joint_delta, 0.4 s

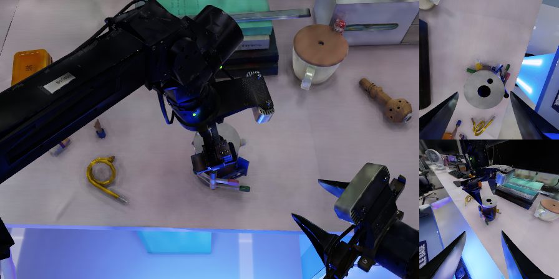R joints 31 26 19 -12 -19 -8, 192 -132 160, 62 71 -34, 76 -65 1, 60. L joints -39 117 107 -66 6 35, 315 1 123, 6 -25 -97, -98 -22 0, 83. Camera 6 3 682, 48 1 -88, 0 -100 -1

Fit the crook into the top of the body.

R500500500500500500501 L504492501491502504499
